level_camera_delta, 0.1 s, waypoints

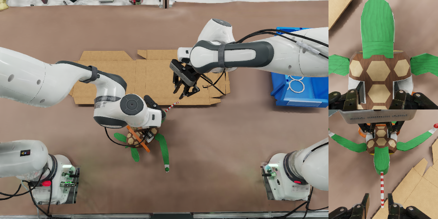R 62 863 404, -36 87 -34, -67 1 74, 32. L -99 957 259, 0 100 0, 68 0 -73, 47. Camera 1036, 0 93 36, 100 0 0

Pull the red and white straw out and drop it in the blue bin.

R494520501501500501499 L500500500500499500460
